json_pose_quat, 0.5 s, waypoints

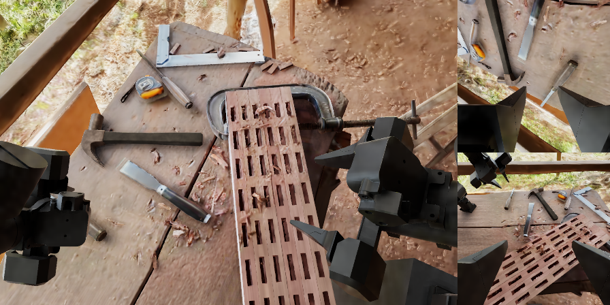R 182 -101 281, 39 65 -65, 85 -52 -1, 86. L 231 271 159, 43 -3 -90, -88 21 -42, 43. Camera 98 12 610, 41 -4 -91, -9 -100 0
{"right": {"position": [0.182, -0.101, 0.281], "rotation": [0.207, -0.793, -0.442, -0.364], "gripper": 0.086}, "left": {"position": [0.231, 0.271, 0.159], "rotation": [0.162, -0.609, 0.762, -0.148], "gripper": 0.043}}

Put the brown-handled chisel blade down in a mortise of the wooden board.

{"left": {"position": [0.214, 0.311, 0.091], "rotation": [0.188, -0.441, 0.878, 0.003], "gripper": 0.044}}
